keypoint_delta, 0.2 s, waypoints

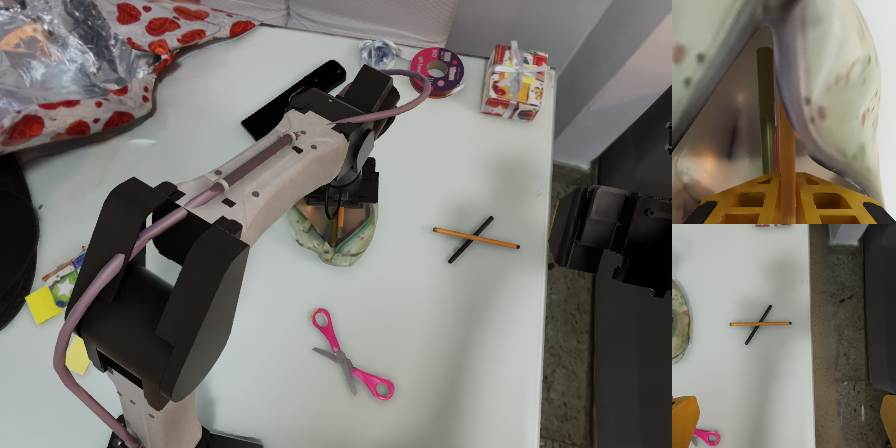R 252 378 136, 11 86 50, 98 0 -20, 94. L 9 651 294, 5 99 15, 100 -4 -6, 6. Camera 701, 0 93 36, 100 0 0

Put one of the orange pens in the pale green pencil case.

R500500500 L495508485485498517496496516
